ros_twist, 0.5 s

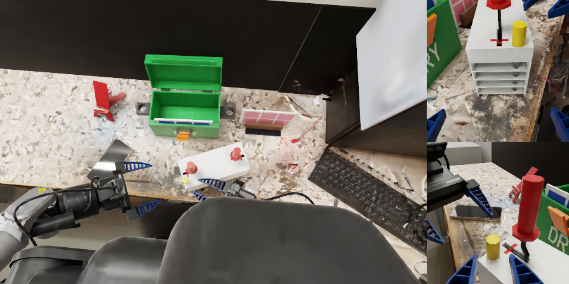R 199 60 142, 35 90 -24, 93 -36 0, 30. L 202 203 95, 36 -84 -40, -92 -39 0, 102. Camera 125 17 914, 26 2 -97, 8 -100 0

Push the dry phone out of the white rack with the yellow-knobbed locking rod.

right_twist: {linear: {x: 0.005, y: 0.007, z: -0.006}, angular: {x: 0.00, y: 0.00, z: 0.00}}
right_gripper: {position: 0.032}
left_twist: {linear: {x: -0.001, y: 0.006, z: -0.006}, angular: {x: 0.02, y: 0.02, z: -0.02}}
left_gripper: {position: 0.102}
